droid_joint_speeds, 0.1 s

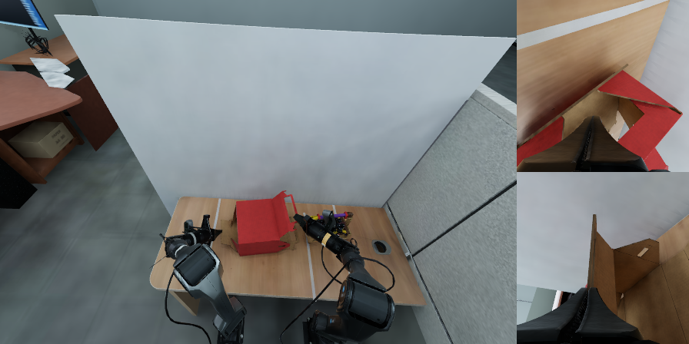R joints -18 85 -33 -79 -60 115, 344 -64 191, 70 67 -23, 8 -39 -92, 2. L joints 49 101 -48 -61 64 8, 308 261 86, 62 -50 -61, 74 10 67, 0. Camera -120 79 924, 69 3 -72, 8 -100 3

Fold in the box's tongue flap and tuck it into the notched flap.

[0.00, 0.00, 0.00, 0.00, 0.00, 0.00, 1.00, 0.25, 0.61, 0.02, -0.29, 0.12, 0.71, 1.00]
